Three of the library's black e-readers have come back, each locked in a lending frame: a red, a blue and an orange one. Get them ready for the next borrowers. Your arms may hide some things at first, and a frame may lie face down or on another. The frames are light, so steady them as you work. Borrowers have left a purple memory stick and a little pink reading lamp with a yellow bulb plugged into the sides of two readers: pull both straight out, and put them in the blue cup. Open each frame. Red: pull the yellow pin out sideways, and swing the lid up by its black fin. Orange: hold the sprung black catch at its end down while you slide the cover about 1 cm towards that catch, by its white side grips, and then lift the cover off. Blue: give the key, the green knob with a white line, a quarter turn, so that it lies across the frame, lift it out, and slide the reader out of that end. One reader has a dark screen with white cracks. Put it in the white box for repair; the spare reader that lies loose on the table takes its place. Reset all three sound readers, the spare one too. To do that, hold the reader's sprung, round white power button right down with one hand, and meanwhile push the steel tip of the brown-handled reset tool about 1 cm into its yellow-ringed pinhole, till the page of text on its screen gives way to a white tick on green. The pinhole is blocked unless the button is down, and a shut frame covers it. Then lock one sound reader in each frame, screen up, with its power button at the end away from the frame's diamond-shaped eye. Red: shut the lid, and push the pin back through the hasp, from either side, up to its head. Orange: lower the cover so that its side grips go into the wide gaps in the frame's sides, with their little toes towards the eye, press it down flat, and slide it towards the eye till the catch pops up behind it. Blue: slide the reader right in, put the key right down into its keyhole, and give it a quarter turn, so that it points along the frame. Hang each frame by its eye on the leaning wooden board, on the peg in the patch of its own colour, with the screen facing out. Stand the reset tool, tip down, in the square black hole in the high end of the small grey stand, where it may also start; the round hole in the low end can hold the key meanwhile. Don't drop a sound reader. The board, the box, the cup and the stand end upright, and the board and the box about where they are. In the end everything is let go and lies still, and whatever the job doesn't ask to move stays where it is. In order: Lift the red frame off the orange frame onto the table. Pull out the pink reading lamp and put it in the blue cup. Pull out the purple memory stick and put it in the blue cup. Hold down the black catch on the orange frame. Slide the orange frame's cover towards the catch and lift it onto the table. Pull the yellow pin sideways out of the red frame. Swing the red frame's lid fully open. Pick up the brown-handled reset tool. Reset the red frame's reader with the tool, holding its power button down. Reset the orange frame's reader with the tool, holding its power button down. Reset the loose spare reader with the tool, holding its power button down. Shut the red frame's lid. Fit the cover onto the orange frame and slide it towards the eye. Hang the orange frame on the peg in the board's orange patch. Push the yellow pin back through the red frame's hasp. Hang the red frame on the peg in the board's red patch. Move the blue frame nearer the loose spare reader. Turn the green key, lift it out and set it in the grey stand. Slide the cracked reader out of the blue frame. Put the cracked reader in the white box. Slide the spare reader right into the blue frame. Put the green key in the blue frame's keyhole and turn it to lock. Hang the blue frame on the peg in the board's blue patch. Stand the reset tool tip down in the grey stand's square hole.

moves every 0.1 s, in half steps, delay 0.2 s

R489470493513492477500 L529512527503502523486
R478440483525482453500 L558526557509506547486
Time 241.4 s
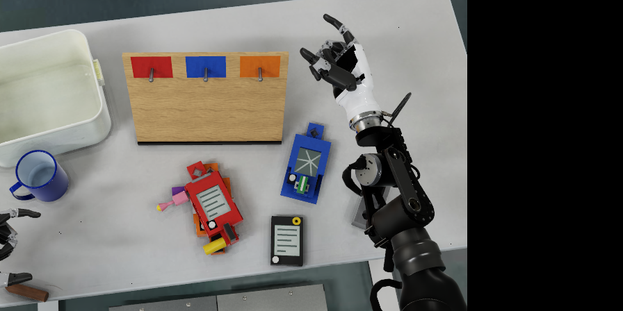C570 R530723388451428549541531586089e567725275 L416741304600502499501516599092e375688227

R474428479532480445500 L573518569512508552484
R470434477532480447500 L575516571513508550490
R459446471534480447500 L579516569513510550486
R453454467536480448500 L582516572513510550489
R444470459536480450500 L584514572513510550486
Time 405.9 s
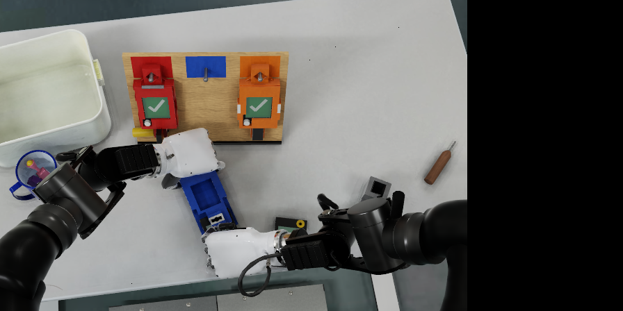C570 R496780306501600500409501459058e569684295 L478779343508598484592499540069e426694285

R508498483e492484503
R508498487e485480504
R503496488
R501496488
R503498488
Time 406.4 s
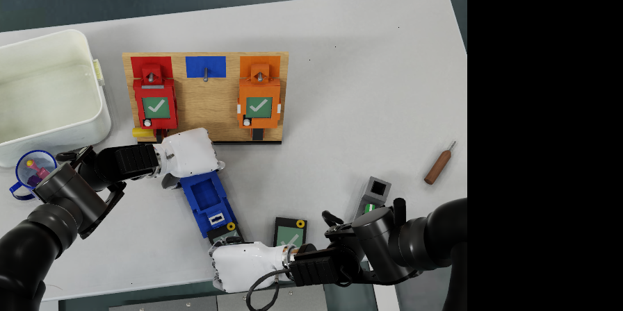C570 R498780302501600500409501459058e569682295 L478779343508598484592499540069e426694285

R505500491e486486502
R503500494e481484504
R496498498
R496500500
R498500500500500500526 L500500500500500500522
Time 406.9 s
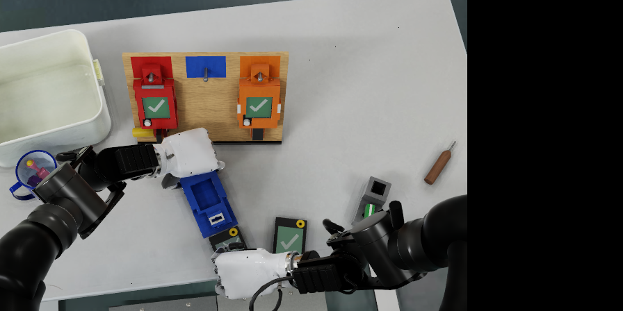C570 R499780299501600500409501459058e567680295 L478779343508598484592499540069e426694285

R498500500500500500526 L500500500500500500522
R500500500500500500515 L500500500500500500513
L500500500500500500505
hold
hold
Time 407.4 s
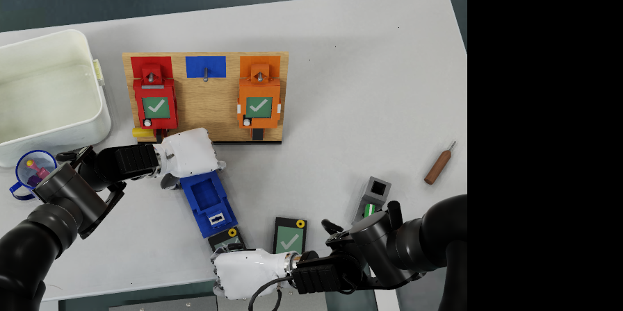C570 R499780299501600500409501459074e567680295 L478779343508598484592499540082e426694285

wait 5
R500488500
R500474500
R500468502 L498484500
R500466504 L498470502
R530470505500504500500 L498460504
R557472508500508500500e538462486 L500458502
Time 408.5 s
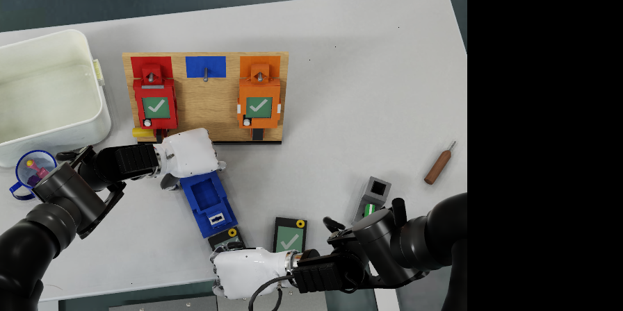C570 R499775299501600500409501459075e569676295 L478777343508598484592500540083e425692285

R587478512500514500500e559462476 L514452469508500503500
R601476515502518500500 L527446437515500506500
R607482516502526500500 L537456404519504508496
R605484518500528500500 L540468394523502511500
R601490517500536500500 L547492385523502511500
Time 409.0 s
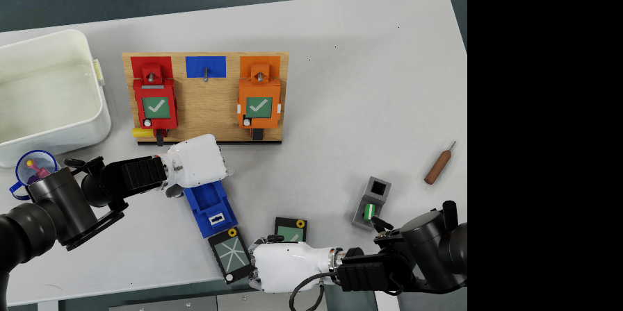C570 R518769301501600500405501469075e581668289 L483767334505600491591499540083e419680285

R598494519502544500500 L549508383523504511500e515522506
R549498512500546500500 L547538389519506510500e527564509
R499502506498544500500 L542562398513504508500
R482500498498522502500 L527546435
R493502493e506510497 L518516468e506528499
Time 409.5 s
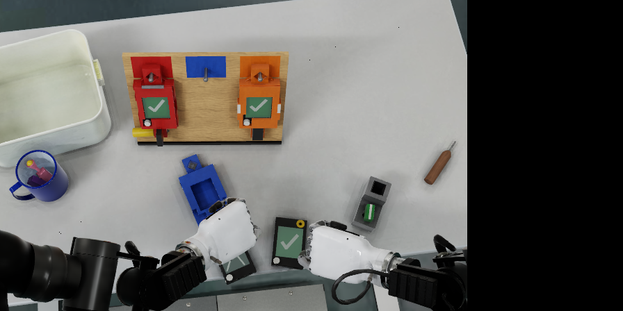C570 R537767305501600500400501509075e595665280 L493770308494599516591499540083e420681285

Re509506495 L502500496e494512497
L496504496
L498502498
hold
hold
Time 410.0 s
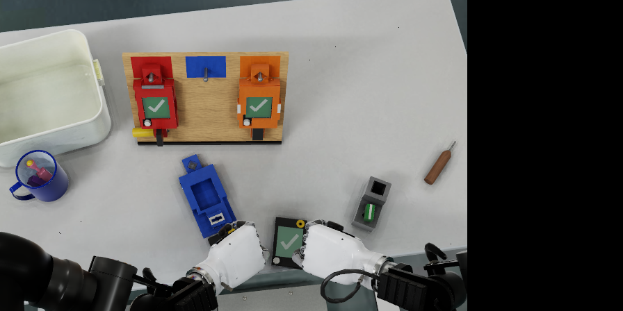C570 R535767305500600499401501511075e595667280 L496772304494599515592499539083e423688285

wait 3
L500512500
L500522500
L500524500e487540488
L502520500e479544486
L492524499
L496516500
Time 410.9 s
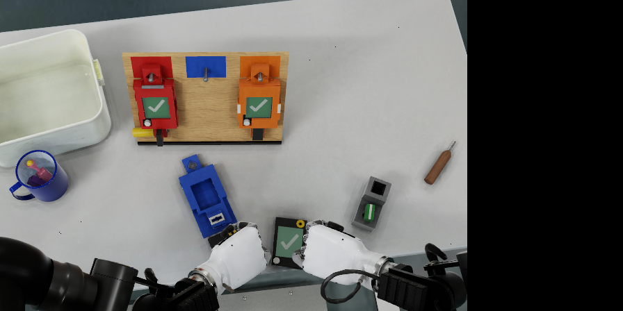C570 R536767304501600499401501511075e595667280 L496775304495599516593499538083e422692284

L500508502e485528486
L502510500e482536482
L490520497
L494516499
L498508502500500500460
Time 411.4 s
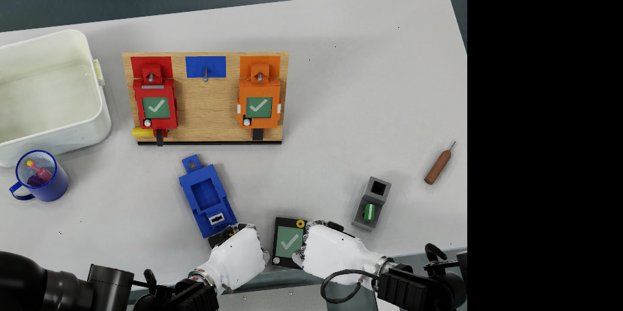C570 R536767304501600499401501511075e595667280 L496779304494599515592500539083e418699281

L500504500500500500460e495514493
L502502500500500500484e495512493
L496504500500498500486
L498502502500498500486
L498502502500500500486
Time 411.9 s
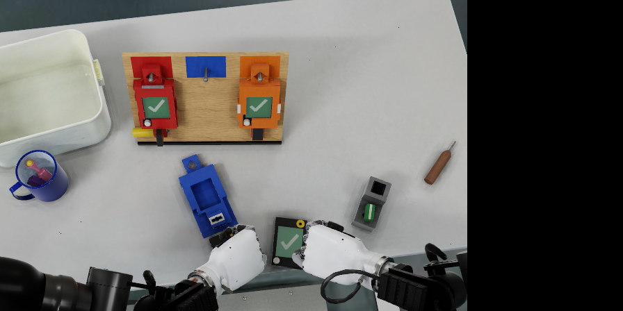C570 R536767304501600499401501511075e595667280 L496780304494599515592499539058e417701280

hold
hold
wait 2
L496476502
L494450503500498500490
R470510499 L479428522503488494490
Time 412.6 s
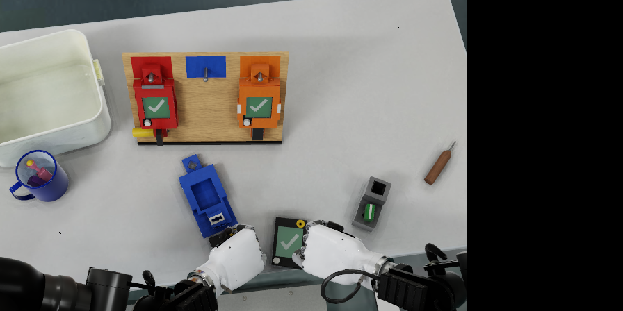C570 R536767304501600499401501511075e594668281 L495779304494599514592500539058e415700279

R440520495 L460422536505480492490e442488477
R423526487 L443416544505474492490e431492466
R423528487 L433424539499472492490
R455518493e484538514 L433420543501472490490
R485506494e511524495 L434412549505472491490e448482464
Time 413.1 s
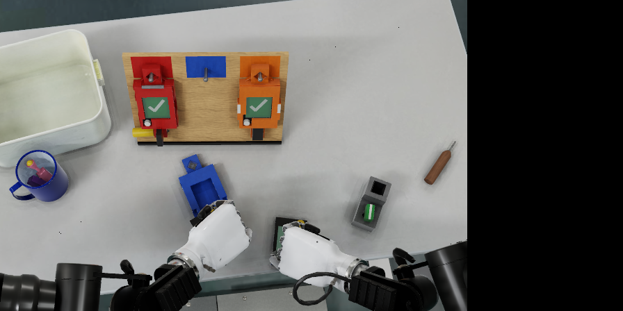C570 R524771304501600499401501512075e588672286 L488760310498599515585494552058e406695276

R504504498 L432422551505470491490e452494462
L427442544501468490490
L422456552501464488490
L417464557504462486490
Re513508493 L410484562504460486490e474520465
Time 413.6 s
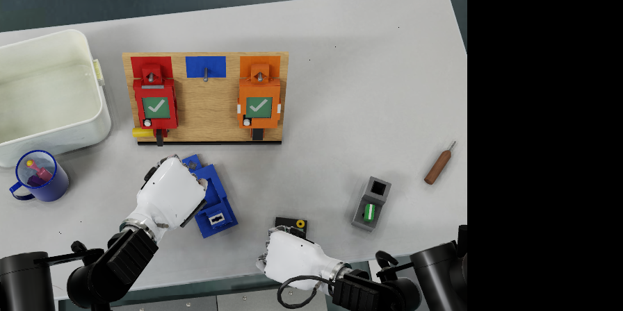C570 R520773303501600499401501511075e587677287 L472741323504598517567485572058e394691268

Re513510491 L406494568504458486490e481532468
L403512561500456484490
L404510564500456484490
L404506566502456484490
L406502566504456484490e507532495
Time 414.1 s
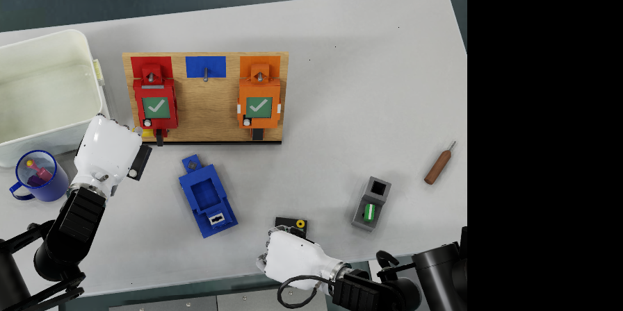C570 R521773303501600499401501511075e589678286 L447737342511597523530475592058e390696261

L408504564502456484490e518550498
L413514561500458484490
Re511508493 L415516559500458482490
Re511508493 L414512563500458482490
L419514561500458484490
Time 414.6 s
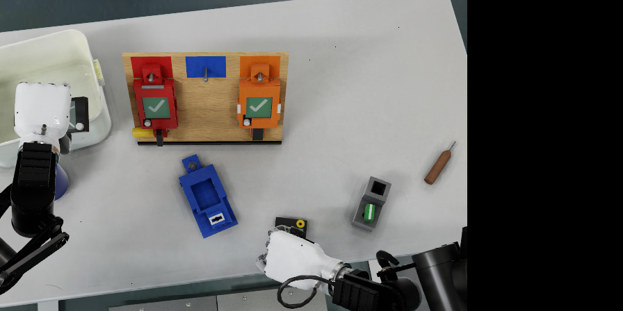C570 R520772303501600499401501510075e589678286 L424735358515594531491469595058e393703262

L418502567502458484490
L431514563500462482490
L433512561504464484490
L464548536503480492490
L492584515500494496490
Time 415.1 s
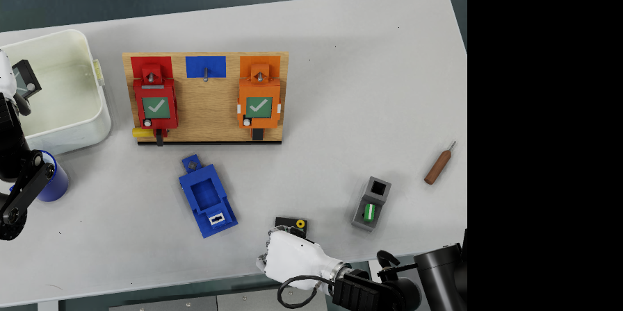C570 R521773303501600499401501511075e590679286 L399739376515591539449474582058e405707270

L504612502
L502616496
L507598495
L506578497
L506540501
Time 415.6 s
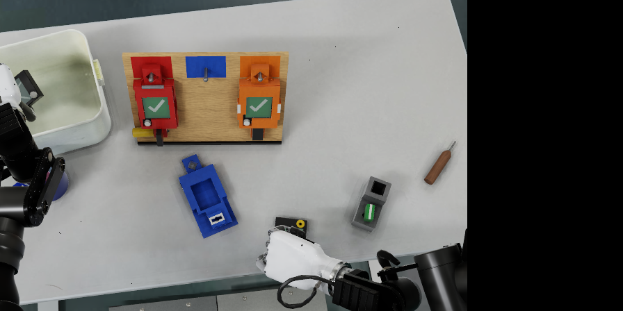C570 R521773303501600499401501511075e590679285 L397760378516590540447474580058e413709274

L508510501
L504496502
hold
hold
hold
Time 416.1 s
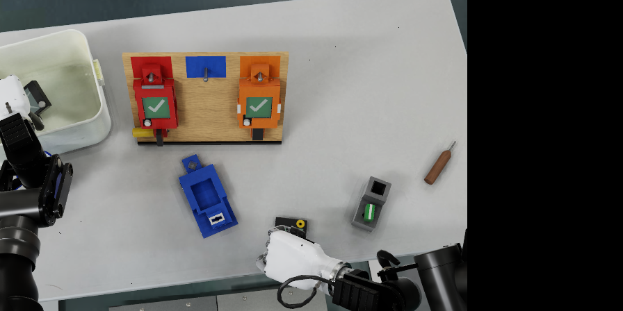C570 R521773303501600499401501511075e590679285 L398768378516590540447474581058e419710276

hold
hold
L500500500500500500519
L500500500500500500519
L500500500500500500510
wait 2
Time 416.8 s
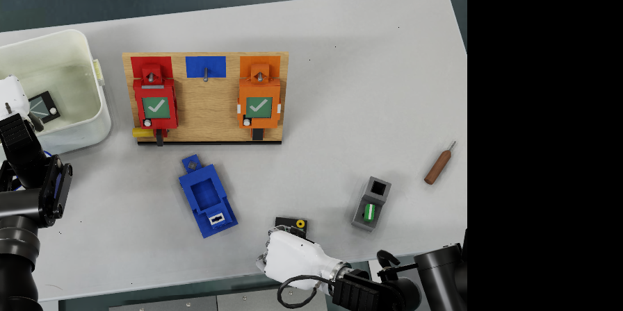C570 R521773303501600499401501511075e590679286 L398768378516591539447474581066e419710276

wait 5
R500522500502500500500 L500486500
R500544502 L500470500
R499542494 L498448500
R499526494 L496434500
R498512496 L496454502
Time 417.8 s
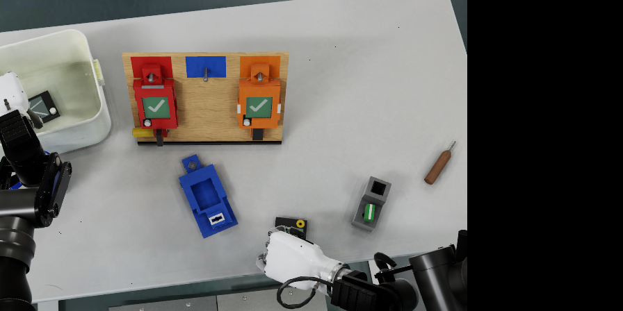C570 R521778304501600500401501511075e589683286 L399762378516591539447475581067e415709275

R500504498500498500463 L496454502
R498502498500498500463 L500444500
R498502498500500500486 L498436502
R500502498500500500487 L498462502
R500502498500500500487 L498470502
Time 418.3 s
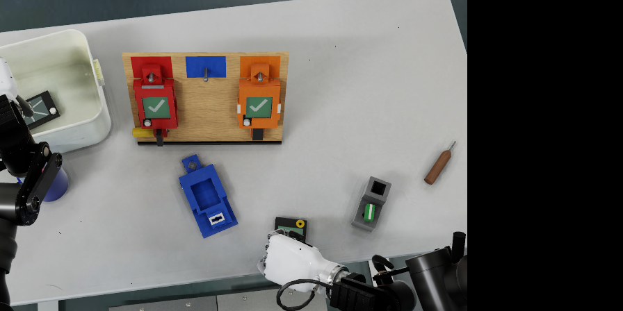C570 R521780304501600500401501510057e588685287 L398750378516591539447475581067e410707274

R500500498500500500487 L500470500
L500466502e502502500
L500472502e504506500
L510488499
Re509506495 L506490501
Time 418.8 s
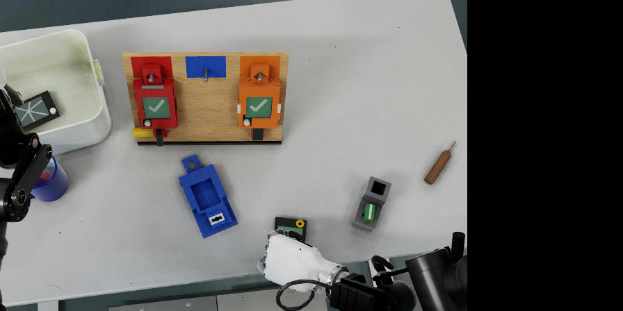C570 R521780304500600501401500511057e588685287 L397741378515591540446474580067e408705274

Re509506495 L502488500
L502486500
L502486502
L502486502
L502490502e510510501
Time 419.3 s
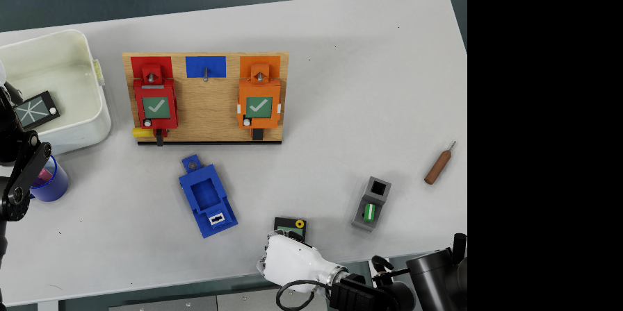C570 R520780304500600501401500510057e589685286 L398738378515591539447474581067e408705274

L502494500e510512499
L510508499
L506504501
L504502500
L504502500
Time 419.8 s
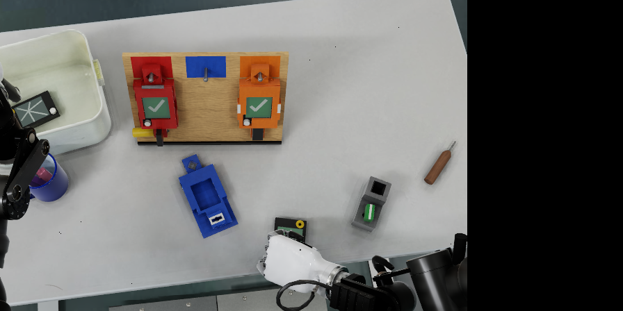C570 R521780304500600500401500510057e589685286 L398736378515591540447474580067e409706274

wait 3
R498492500 L540486484498524504505
R496484500500498500490 L578470469495548508505
R478484498500484500490 L581470461495554509506
R460490498502474500490 L573474462495550511506
R446492498502466502490 L579480461493552511507
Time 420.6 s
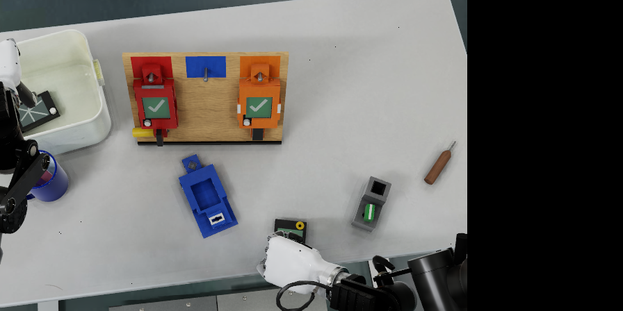C570 R520779302501600499400501508057e589684286 L410733374522592533468475591069e405707271

R442494495502464502490 L585484459493556509506
R440494497504464502490 L587486461495558509507
R440494493502462502490e436482529 L585488463495556511506
R440492495502462502490e430478528 L587490463495556511507
R440492495504462500490 L588488466497556510506
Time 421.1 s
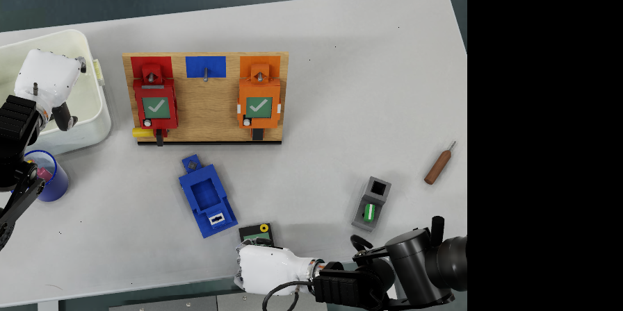C570 R508778300501600499402501478057e581683291 L434731363526596513520482596076e397702267

R462494498502478500490 L584500469497552508506
R484496502502494502490 L580514473495550508505
R494496503e477486505 L571538476495544508505
R496496502e473484507 L565550479497538506500
R494494501 L559576478498534504500e526498521
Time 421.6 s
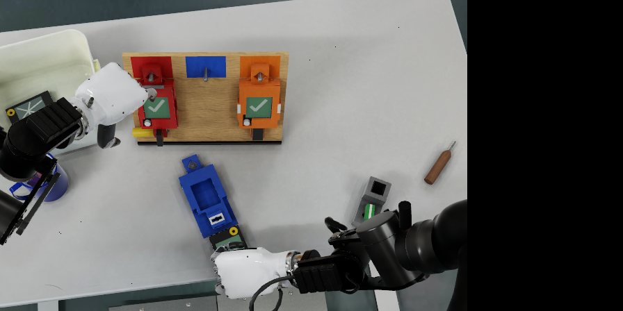C570 R500778300501600500408501460057e571680294 L457735352520598495565491576081e399695272

R494496501 L554590482498530504500e532502522
L548590487498528504500
L552596484498530504500
Re479486504 L555604478495530506500
Re477486503 L557606476493528505500e581522527
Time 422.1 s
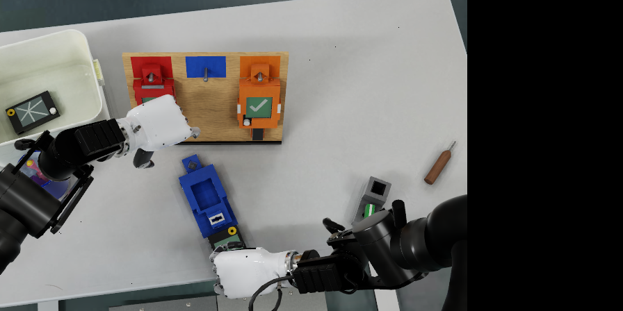C570 R499778300501600501409501459057e568679295 L470756347513598488585496553082e407696277

L540562486496516502500e554508518
L520506504
L504494504
hold
hold
